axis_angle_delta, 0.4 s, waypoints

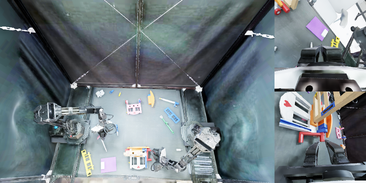R -135 -123 52, 49 72 -49, 68 3 73, 18. L -76 227 143, -75 -8 -66, -54 65 53, 0. Camera -262 9 1215, 47 -1 -88, 2 -100 2

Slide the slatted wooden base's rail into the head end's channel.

right position: 0.0 0.0 0.0; rotation: 0.70 0.46 0.55 0.3; gripper: 0.0
left position: 0.6 -2.8 -6.7; rotation: 0.29 -0.44 0.85 37.5
